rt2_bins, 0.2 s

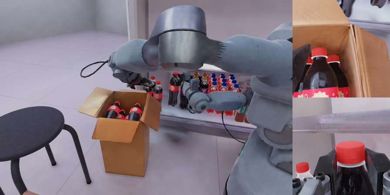R 535 -112 310, 83 -54 10, -55 -84 -1, 28. L 553 189 326, 22 -65 -73, -88 -45 14, 85. Camera 7 821 769, 55 -66 -51, -77 -64 0

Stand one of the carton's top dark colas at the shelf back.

0 133 114 107 129 129 116 255 129 148 122 146 140 131 37
